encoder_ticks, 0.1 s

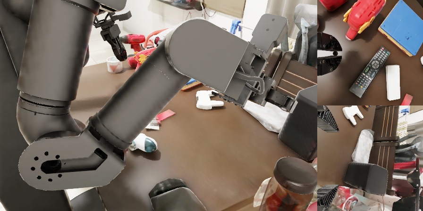R joints 22 -12 -30 -153 1 72 45, 374 -329 273, 78 23 -58, 26 -96 -3, 105. L joints 33 43 20 -131 -16 53 -65, 292 391 131, 28 -22 -93, -74 -67 -6, 10. Camera -109 -639 598, 41 71 -56, 86 -50 -1
2298,1915,1709,307,2056,2866,2565,105,2427,2532,2271,561,1864,2647,1311,10

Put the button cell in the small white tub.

2298,1915,1709,307,2056,2866,2565,105,2452,2497,2347,603,1887,2610,1303,0
